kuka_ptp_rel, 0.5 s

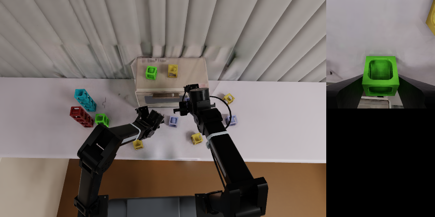R joints 10 88 66 -30 0 3, 404 -174 220, 59 9 -81, -12 99 2, 45. L joints -40 124 68 -11 -24 -44, 390 33 27, 49 10 -86, -22 98 -1, 44. Camera 56 -47 960, 41 -1 -91, -1 -100 0

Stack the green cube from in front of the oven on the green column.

R: PTP_REL {A1 -3.37, A2 2.20, A3 -13.70, A4 15.92, A5 -2.73, A6 -4.33}
R: GRIP(24.5)
L: PTP_REL {A1 -0.13, A2 -3.61, A3 0.75, A4 -4.50, A5 -0.10, A6 0.02}
L: GRIP(24.3)
